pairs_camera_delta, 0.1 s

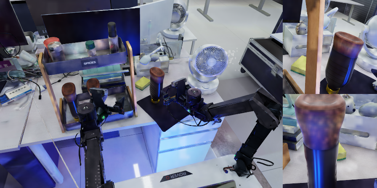R 147 -25 1014, -49 -50 71, 87 -35 35, 87. L -117 17 839, 41 -60 69, 89 11 -44, 87. Camera 867, 0 -73 -69

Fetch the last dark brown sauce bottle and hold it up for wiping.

R: position x=-4 y=-6 z=-5 rotation rx=+1.5 ry=-0.3 rz=+1.2 grip=+1 | L: position x=+18 y=-2 z=-13 rotation rx=-2.6 ry=+6.7 rz=+2.4 grip=+1
